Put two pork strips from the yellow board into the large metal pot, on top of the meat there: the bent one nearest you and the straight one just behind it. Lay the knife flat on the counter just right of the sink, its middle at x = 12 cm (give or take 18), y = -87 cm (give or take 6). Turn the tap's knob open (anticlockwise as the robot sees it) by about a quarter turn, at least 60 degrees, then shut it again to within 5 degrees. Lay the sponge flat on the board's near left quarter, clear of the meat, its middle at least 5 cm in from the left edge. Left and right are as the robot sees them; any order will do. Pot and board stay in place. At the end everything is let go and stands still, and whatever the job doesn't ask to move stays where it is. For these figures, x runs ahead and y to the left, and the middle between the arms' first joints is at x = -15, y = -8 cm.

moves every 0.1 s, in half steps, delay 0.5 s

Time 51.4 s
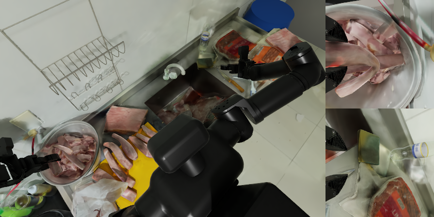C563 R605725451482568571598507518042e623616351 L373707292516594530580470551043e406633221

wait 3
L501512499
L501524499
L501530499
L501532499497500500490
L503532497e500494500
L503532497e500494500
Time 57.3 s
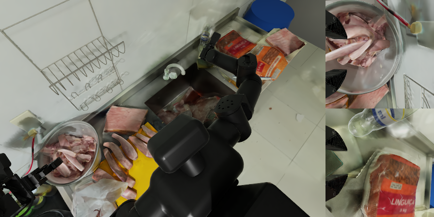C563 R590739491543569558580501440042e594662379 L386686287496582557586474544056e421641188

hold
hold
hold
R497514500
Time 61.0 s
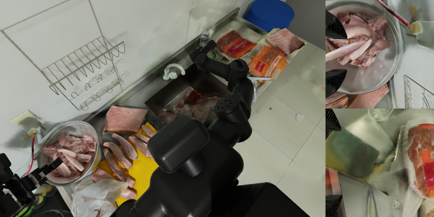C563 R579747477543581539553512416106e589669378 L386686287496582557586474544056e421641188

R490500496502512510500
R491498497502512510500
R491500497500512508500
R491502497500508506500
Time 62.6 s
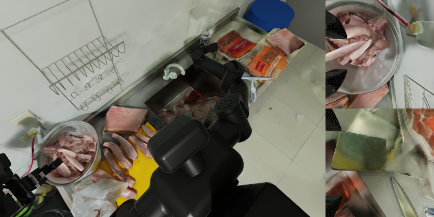C563 R573747474535589529520523405106e583671380 L386686287496582557586474544056e421641188

hold
R504500504499494496460
R509498508498488490460
R517492517500480486460
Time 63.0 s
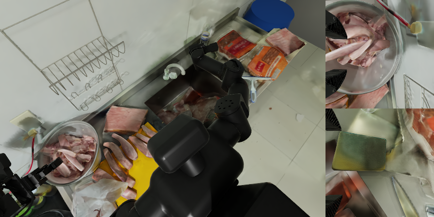C563 R574746475535589529520523405106e583670380 L386686287496582557586474544056e421641188

R520492522498474482460
R516492515498484487470
R516494515500484489480
R520492522498476484489
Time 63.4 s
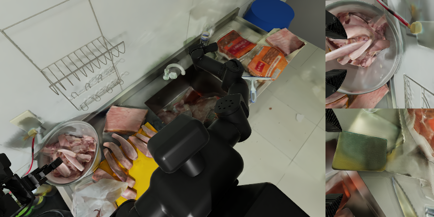C563 R574747475537588530525522406091e583669380 L386686287496582557586474544056e421641188

R519494515498482487500
R516492515500484486500
R519492521498476482500
R516494515498482487500
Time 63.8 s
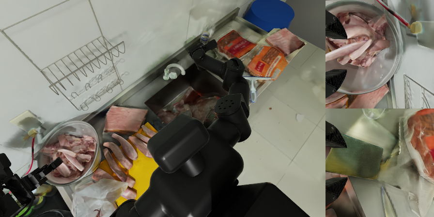C563 R576746479540585535541518411047e584668380 L386686287496582557586474544056e421641188

R520490517498484487500
R519490521500476483500
R517492517500482489500
R516494512500486489500
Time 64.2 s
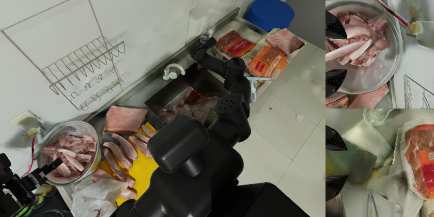C563 R579745482543580541557511418043e585667380 L386686287496582557586474544056e421641188

R513494515498482487500
R514496511498486490500
R513494507500494494500
R504496504
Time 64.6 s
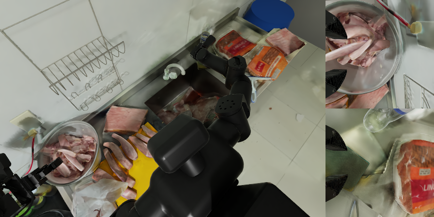C563 R583744485545577546568505427043e586666381 L386686287496582557586474544056e421641188

R503496503
R503508503
R501522501
R500526500
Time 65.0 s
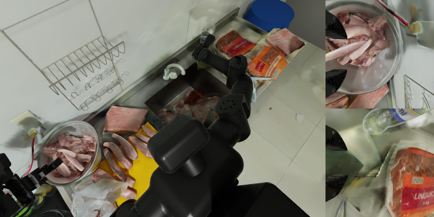C563 R584743487545574550574499433043e587665381 L386686287496582557586474544056e421641188

R501528499
R503528500
R501526499
R501524499
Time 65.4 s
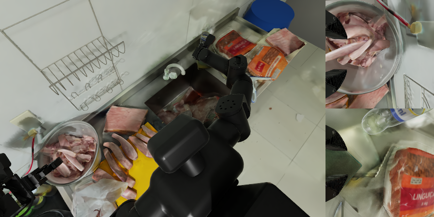C563 R585745488545574550575500433043e586665381 L386686287496582557586474544056e421641188

R503524500
R504518499
R503508497
R500508486
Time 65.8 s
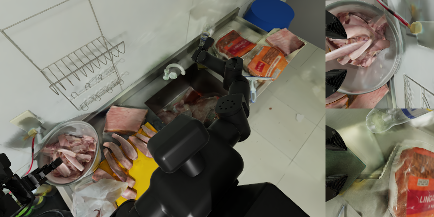C563 R584750488545574550575500433043e583668381 L386686287496582557586474544056e421641188

R498508473
R497508463
R497508463
R497508466
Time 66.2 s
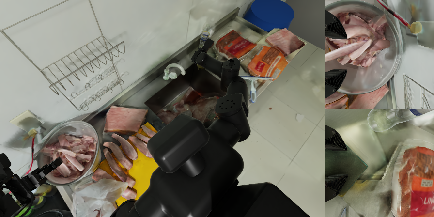C563 R585752488545574550574500433043e582669380 L386686287496582557586474544056e421641188

R497508469
R498508479
R498506490
R498484493497502500540
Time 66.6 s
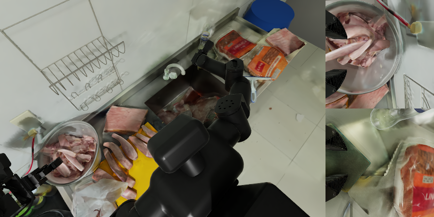C563 R584752483545573551574500433043e587669379 L386686287496582557586474544056e421641188

R497464492499504501540
R489466497503516511540
R483480497505526518537
R483494497502518513526
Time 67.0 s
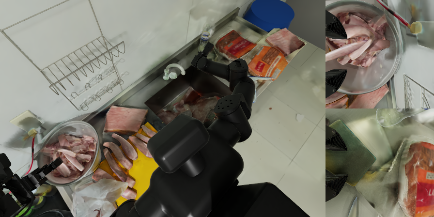C563 R584753480545574551575500433043e591667378 L386686287496582557586474544056e421641188

R486496497502516513516
R487496496502522516507
R487496496502520513500
R486496497502518513500
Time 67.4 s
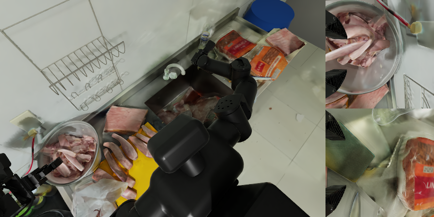C563 R583748478546576546567505426089e591666378 L386686287496582557586474544056e421641188

R489496497502518513500
R489494497503516511500
R489496497502514510500
R489498497500512508500
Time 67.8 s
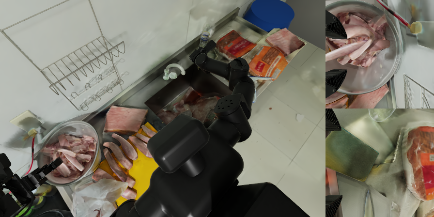C563 R580748477544580541556511418107e589667379 L386686287496582557586474544056e421641188

R491498497500512508500
R491496497502514510500
R491496497502514510500
R491496497500512508500
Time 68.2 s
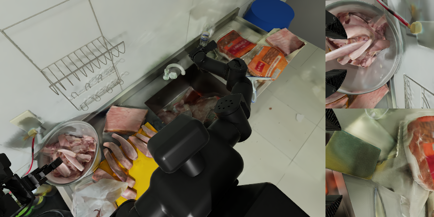C563 R578747476542583537546516413107e587668379 L386686287496582557586474544056e421641188

R493498499500508506500
R493498499502508507500
R491498497502512507500
R491498497502512507500
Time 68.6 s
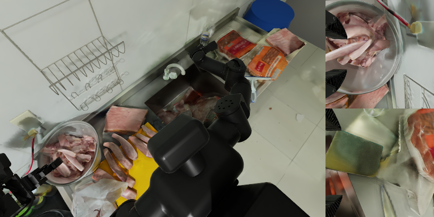C563 R577747476540585534537519409107e586669380 L386686287496582557586474544056e421641188

R489498497500512508500e492492506
R491496497502512510500e494490506
R497492503503508506500
R500496503
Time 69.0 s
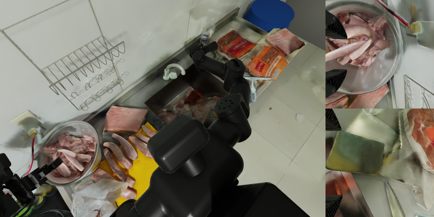C563 R576747475539587532529521407107e584669380 L386686287496582557586474544056e421641188

R499496501
hold
hold
hold
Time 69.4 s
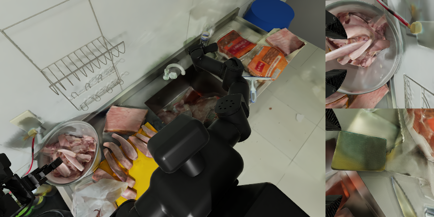C563 R574747474536589529521523405107e583668380 L386686287496582557586474544056e421641188

hold
R499506510503500506500
R499514518504500513500
R502520518507502515500
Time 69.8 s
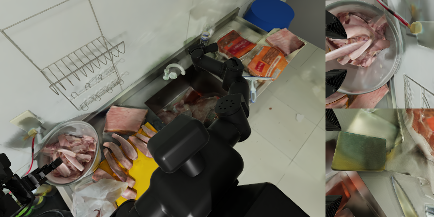C563 R574747474536589530521523405107e583668380 L386686287496582557586474544056e421641188

R502522518507502515500
R503522520507500515500
R503518517506500514500
R504520513503502508500
R507524513503502506500
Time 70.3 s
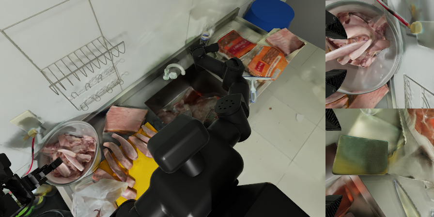C563 R573748478529590533518528406107e584669380 L386686287496582557586474544056e421641188

R502528513
R503526514503500506500
R502526516503500506500
R504518510
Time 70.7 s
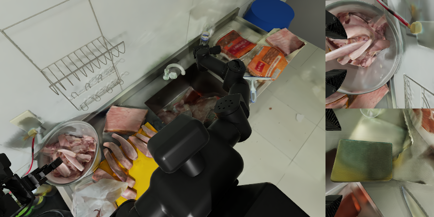C563 R574752481521591536515534407107e584670380 L386686287496582557586474544056e421641188

R500516508
R503518511
R503522508
R503512506
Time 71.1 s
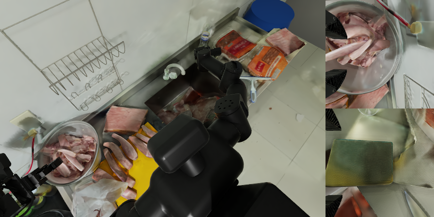C563 R574757484517591538514536408107e579672380 L386686287496582557586474544056e421641188

hold
hold
R500500500501498501486
R500500500501498501486
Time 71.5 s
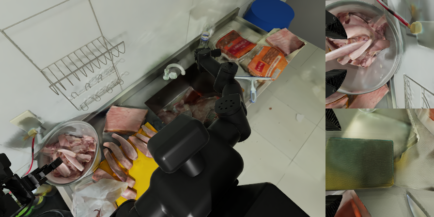C563 R574761486517591538513536408107e574672381 L386686287496582557586474544056e421641188

R504502499500500500488
R500502500500500500493
hold
hold
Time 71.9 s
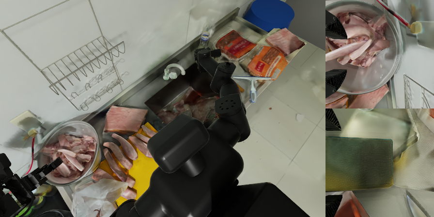C563 R574761486516591538513536408105e571672381 L386686287496582557586474544056e421641188

hold
hold
R501502496
R501504493
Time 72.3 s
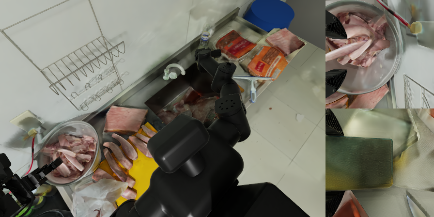C563 R575762486516591538513536408093e572673381 L386686287496582557586474544056e421641188

R501504493500500500494
R501504493499500499494
R500504494499500499460
R501502496500500500460
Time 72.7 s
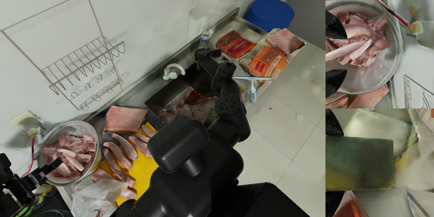C563 R574762486516591539513537408093e573673381 L386686287496582557586474544056e421641188

R501504496500500500460
R503504497499500501460
R501502499497500500460
R501502499499502499460
